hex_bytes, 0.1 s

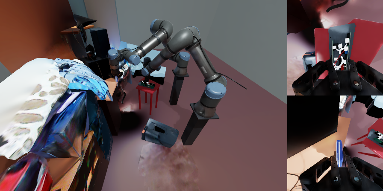R -274 575 904, -13 94 32, 97 5 24, 24. L 34 748 1055, 0 100 -1, 42 1 91, 45. Camera 1183, 0 66 75, 100 0 0

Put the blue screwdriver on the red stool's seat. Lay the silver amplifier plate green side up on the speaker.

8297FA70F800800800FFF7FA806761800800800F32
